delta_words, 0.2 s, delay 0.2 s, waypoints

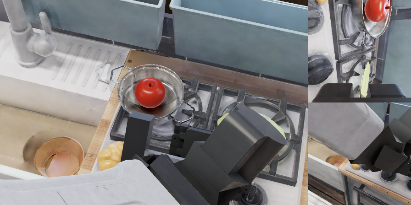R 126 534 284, 22 67 71, 18 -74 64, 1. Camera 595, 0 83 56, 100 0 0

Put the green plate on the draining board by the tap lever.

R left 6 up 21 near 5 tipaway 9 ccw 1 tipright 1 close 1
